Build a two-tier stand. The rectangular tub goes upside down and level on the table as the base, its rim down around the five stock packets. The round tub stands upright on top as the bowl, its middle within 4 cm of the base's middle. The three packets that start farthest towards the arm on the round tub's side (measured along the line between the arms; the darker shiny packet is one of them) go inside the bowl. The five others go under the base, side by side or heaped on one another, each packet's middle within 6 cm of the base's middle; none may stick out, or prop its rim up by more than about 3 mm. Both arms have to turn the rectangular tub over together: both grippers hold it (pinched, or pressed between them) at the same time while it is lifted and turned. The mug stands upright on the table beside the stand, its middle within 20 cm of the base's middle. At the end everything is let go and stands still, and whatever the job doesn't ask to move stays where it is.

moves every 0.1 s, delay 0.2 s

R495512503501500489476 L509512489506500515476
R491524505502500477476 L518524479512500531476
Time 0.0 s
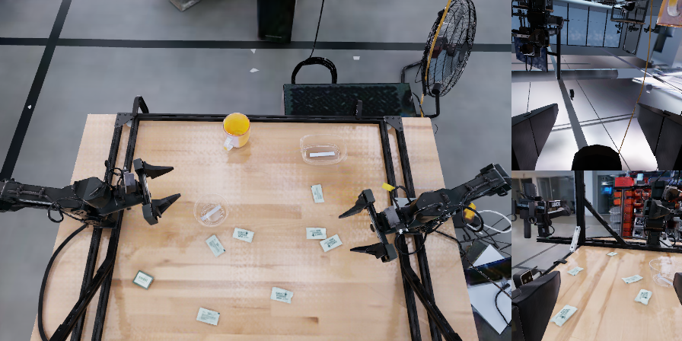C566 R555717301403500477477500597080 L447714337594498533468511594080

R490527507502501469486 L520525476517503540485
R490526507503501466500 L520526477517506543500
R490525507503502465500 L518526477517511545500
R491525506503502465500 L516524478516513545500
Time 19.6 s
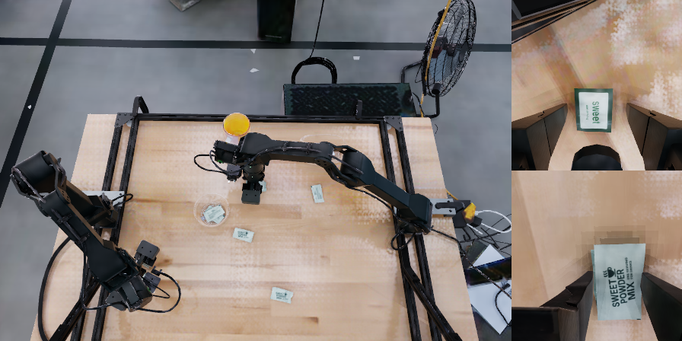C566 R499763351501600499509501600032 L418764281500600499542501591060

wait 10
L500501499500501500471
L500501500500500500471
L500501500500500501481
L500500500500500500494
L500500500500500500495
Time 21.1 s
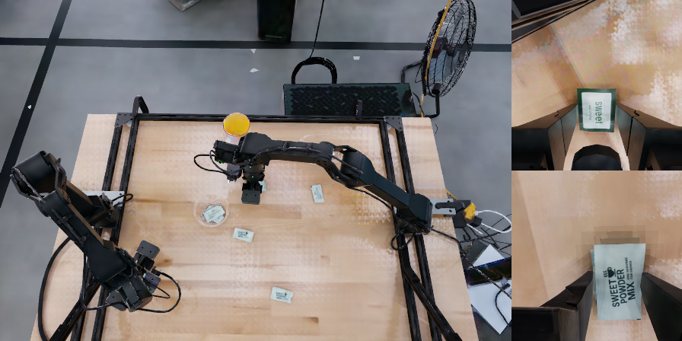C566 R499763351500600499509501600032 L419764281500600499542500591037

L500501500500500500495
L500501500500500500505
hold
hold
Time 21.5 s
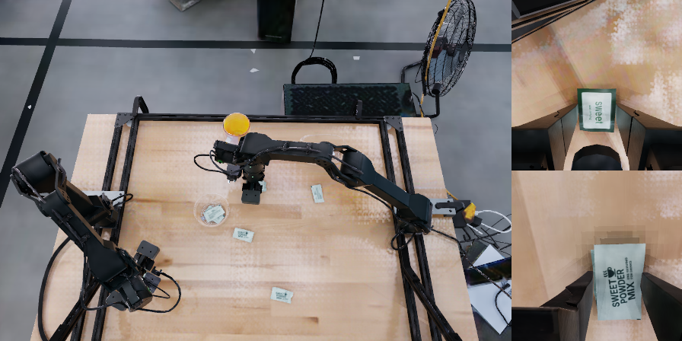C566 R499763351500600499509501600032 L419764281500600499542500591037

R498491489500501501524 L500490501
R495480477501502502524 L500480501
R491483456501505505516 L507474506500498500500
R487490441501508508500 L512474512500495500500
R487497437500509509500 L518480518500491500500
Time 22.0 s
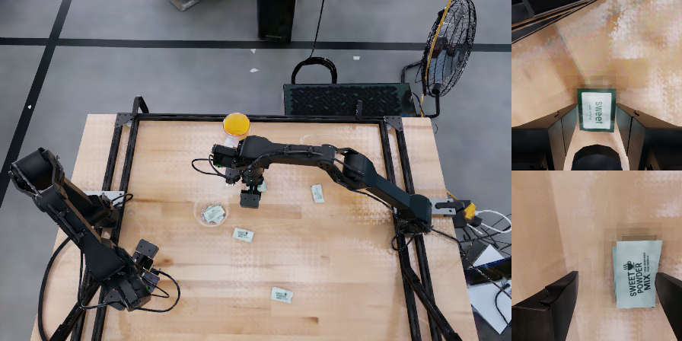C566 R498757343498600500512500599055 L419758282500600500541500591037

R488499441501509509500 L520484521500489500500
R490502451501507507500 L520489521500489500500
R491505457500505505500 L519491519499490500500
R494510472500504503500 L515495515499492500500
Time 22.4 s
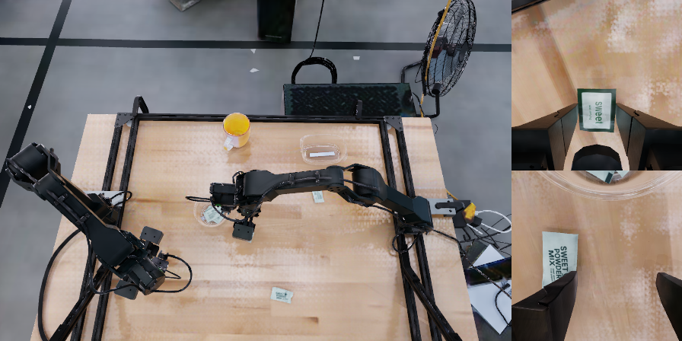C566 R493757321488599503522500598055 L426752288500600500529500596037

R496516483 L511496512500493500500
R498516494 L506498506500496500500
R498513499 L502499502
R498509501
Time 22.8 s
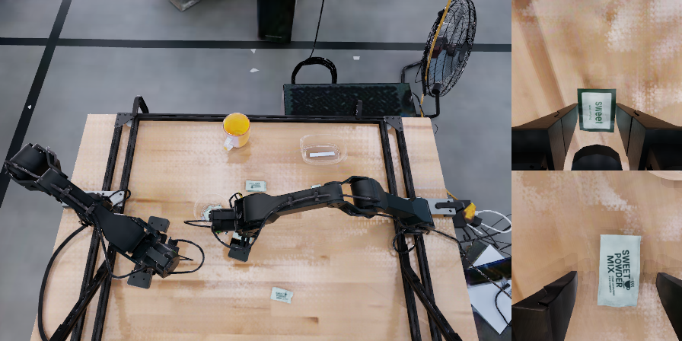C566 R491762311484599504526500597055 L431750294500600499519501598037

R499507500
R499503501
R500502500
hold
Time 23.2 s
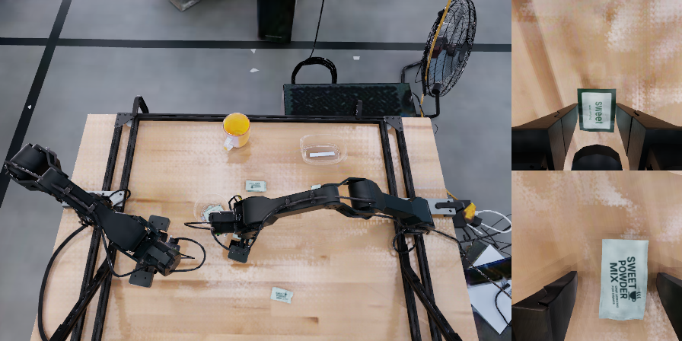C566 R490765311484599504526500596055 L432749294500600499518501598037

hold
hold
R500501500500500501471
R500501500500500501471
R500501500500500500482
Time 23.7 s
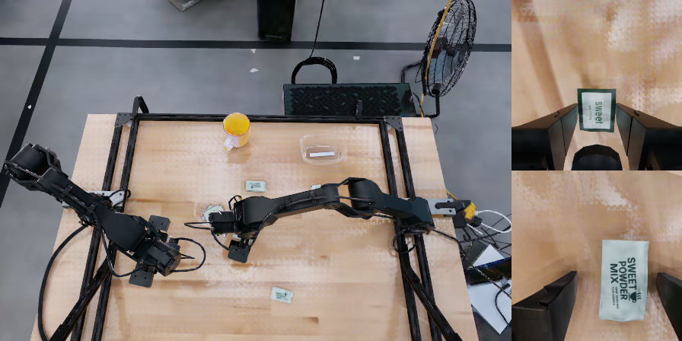C566 R490765311484599504526500596050 L432749294500600499518501598037

R501501500499500499495
R503488509500498500495
R505475518500497500495
R510477541501493500505 L508491509501498499500
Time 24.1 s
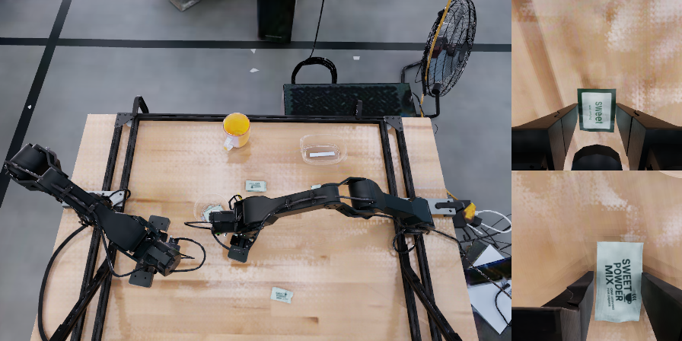C566 R490765312484599504526500596031 L432749294500600499518501598037

R513485560501489500500 L516482518501496498500
R515496565501487500500 L532484533502485494500
R514498560501487500500 L541491544504476491500
R511501550501490500500 L548495550504468487500
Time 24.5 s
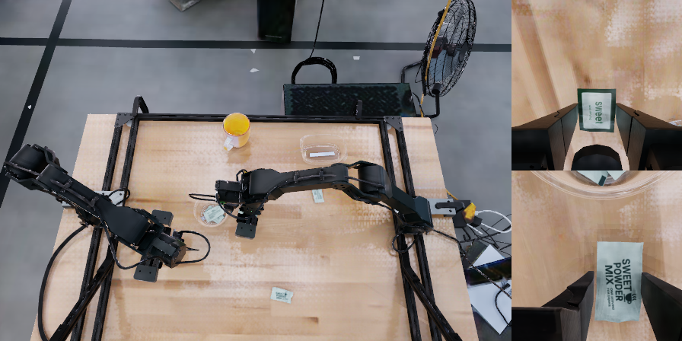C566 R495757333483599502513500599031 L438745300502600500511499599037

R509503544500493500500 L548497551503467486500
R506509530500496500500 L544501547502469486500
R504514518 L540505543501473487500
R502510507 L531514531500480490500
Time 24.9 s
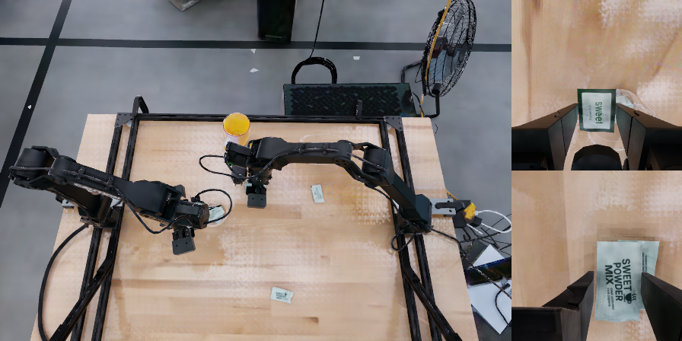C566 R499758349483599500503500600031 L455744318517598509471496596037

R500503502 L523522523499485493500
R499498500 L511526511500493497500
L503524504
L500514500
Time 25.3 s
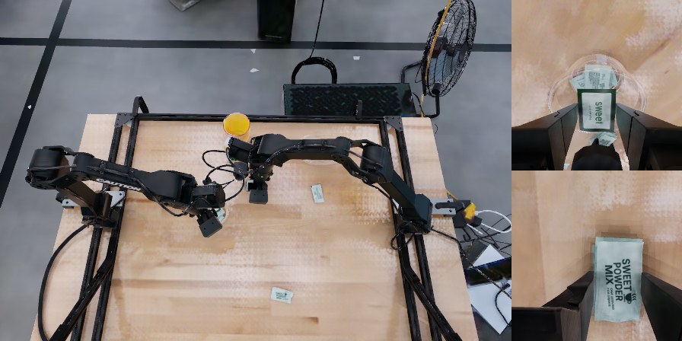C566 R500762352483599500502500600031 L466750329526595515447501585037

L500505500
L499500500
hold
R500499500500500500525 L491490499500500500520
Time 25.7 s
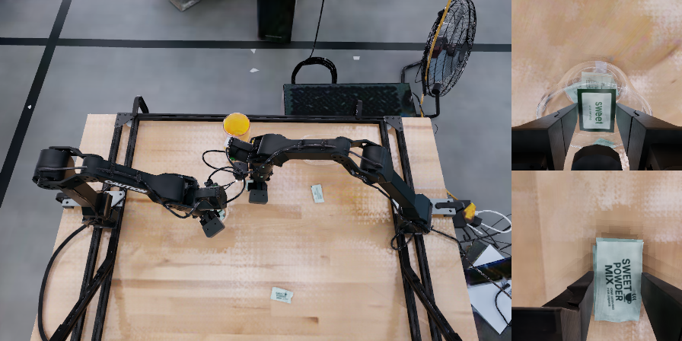C566 R500762352483599500502500600031 L466755329527595515446501584037

R500500500500500500525 L483479498500500500520
R502492490500500500517 L474476499500500500514
R505484480 L469478499
R509487461500501499500 L471483498
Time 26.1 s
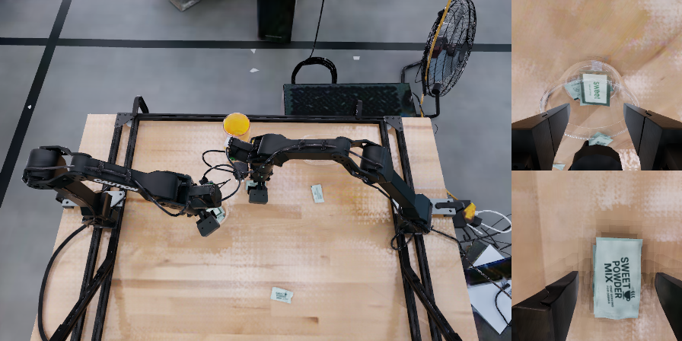C566 R500761351483599500502500600054 L462750329527595515447501585055

R512495448499503498500 L475486498
R514501440499504496500 L487492499
R514502439499505496500 L495497500
R513500439499505496500
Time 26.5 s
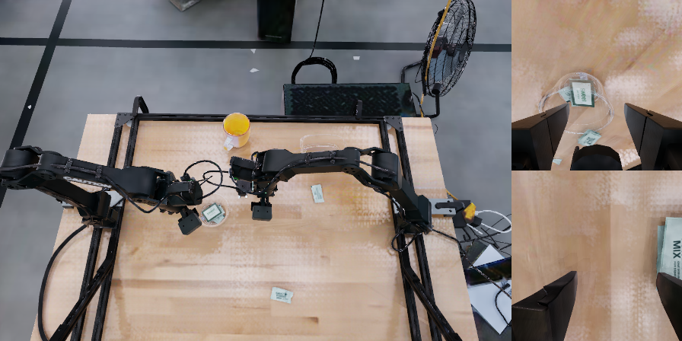C566 R504757331486599499505501600056 L451743328527595515447501585056

R514501439498506495500
R514500439498506495500
R515501439499506495500
R514500440499506495500
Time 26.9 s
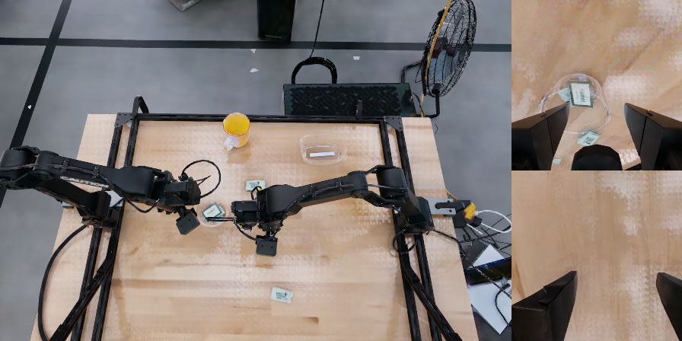C566 R509757310491600499512502599056 L451743328527595516447501585056

R514501440499506495500
R513500445499505496500
R512499449500503497500
R510502457500502498500
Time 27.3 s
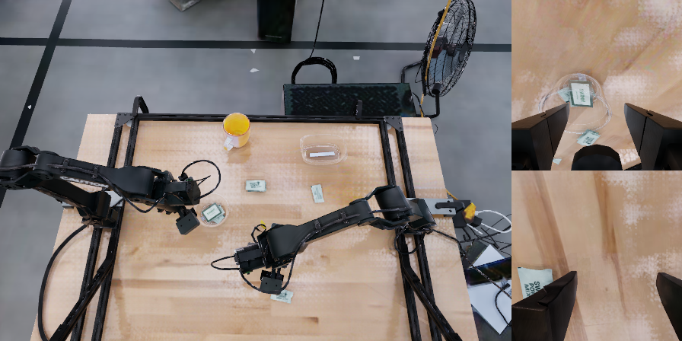C566 R515757284498600499521501598056 L451742329527595516447501585056

R508505463
R505512478
R503517488
R500516496
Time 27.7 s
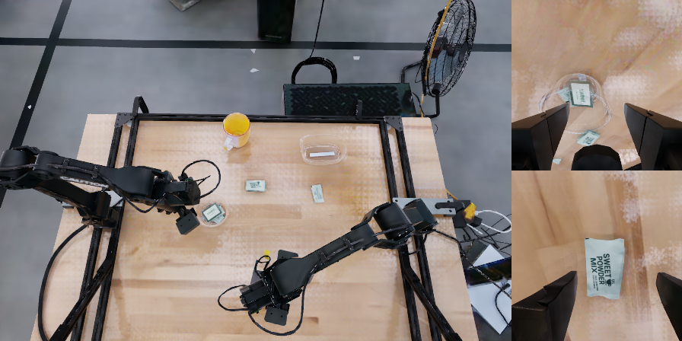C566 R518758270500600500522500597056 L451743329527595516447501585056

R500513499
R500509500
R500507500
R500504500
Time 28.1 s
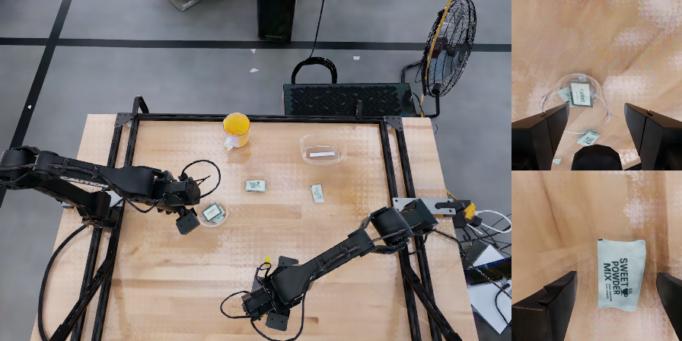C566 R518764268500600500522500598056 L451743329527595516447501585056

hold
hold
hold
hold
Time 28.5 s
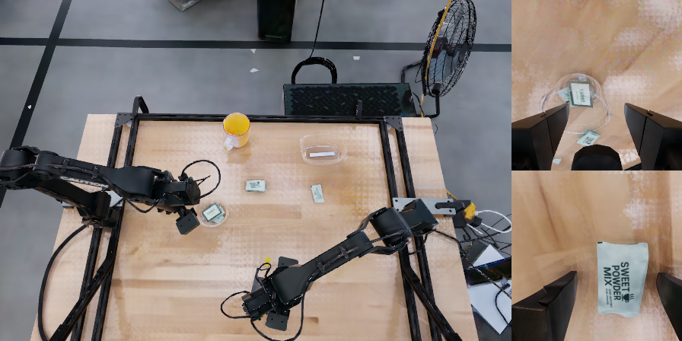C566 R518765268500600500522500598056 L451743329527595516447501585056

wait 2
R500500500500501499471 L496491500
R500500500500501499471 L492481500
R500499500500500500482 L489473499
R500500500499500500494 L488470499
R498487509500500500494 L489471500
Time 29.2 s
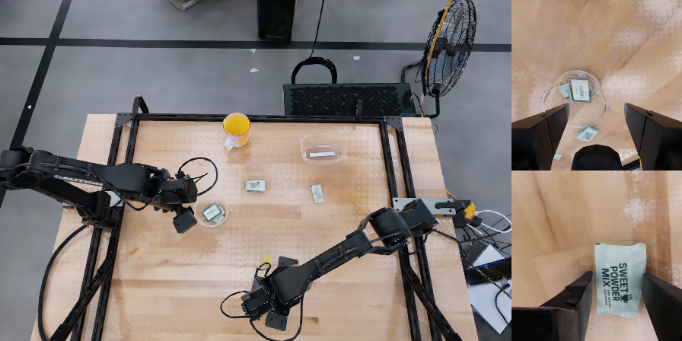C566 R518765268501600500523500597033 L449738328527595516447501585056

R496475519500500500494 L489473500
R490477542500498501504 L491477499
R486486560501496501500 L492480499
R484495570501495500500 L495490500
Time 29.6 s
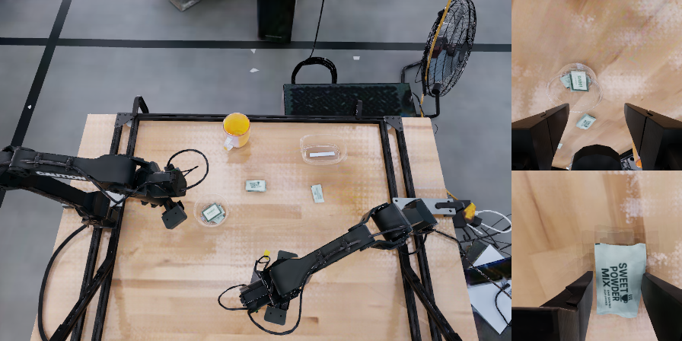C566 R517759274501600499523501597032 L445726328527595516447501585056

R484498570501495500500 L498497500
R484499570501494500500
R484499570501493500500
R484499570501493500500
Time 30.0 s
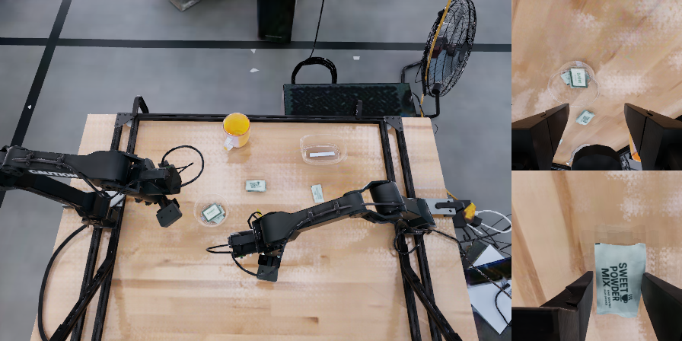C566 R511757300500600499516501599032 L444723328527595516447501585056

R485499570501494500500
R485499565500495500500
R486499561500496500500
R489500551501497500500
